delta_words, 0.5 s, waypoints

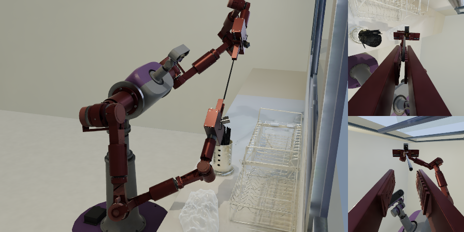R 199 554 1663, 28 -64 72, 23 77 59, 26. L 274 390 1847, -26 66 -70, -23 -75 -62, 4. Base. Camera 923, 0 34 94, 100 0 0

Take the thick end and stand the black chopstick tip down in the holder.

R up 1 close 1 L right 1 up 2 away 2 tipnear 1 cw 1 close 2 B500500500
